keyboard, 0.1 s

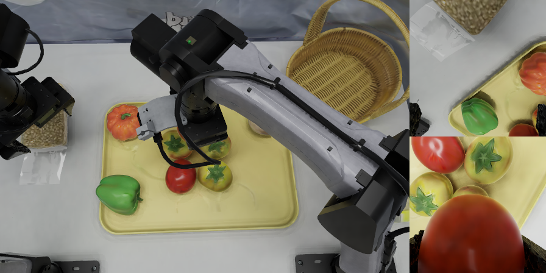R -5 555 209, 0 100 1, -32 -1 95, 66. L -280 550 200, 1 100 0, 67 0 74, 94. Camera 721, 1 95 32, 100 -1 0

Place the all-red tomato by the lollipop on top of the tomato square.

R> a1 f4 s3 x5
